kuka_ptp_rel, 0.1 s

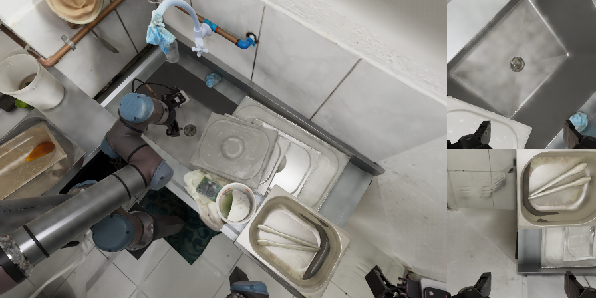R joints 46 -128 110 -94 -71 -40, 372 -342 429, 49 -1 -87, 0 100 -1, 88. L joints 85 -104 134 -142 -84 43, 443 405 180, 38 6 -92, 67 68 32, 88. Camera 251 37 998, 23 18 -96, 61 -79 0

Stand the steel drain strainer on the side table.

L: PTP_REL {A1 0.93, A2 1.41, A3 1.62, A4 -2.80, A5 -0.40, A6 3.95}
